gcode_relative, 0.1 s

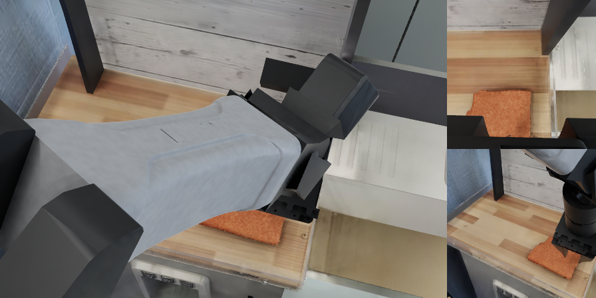R 268 -116 37, 46 0 -89, -2 -100 -1, 28. Camera -8 -124 610, 50 13 -85, 26 -97 0

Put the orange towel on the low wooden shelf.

G91 G1 X-0.7 Y0.4 Z-0.3 A0.0 B0.0 C0.0 S28.5
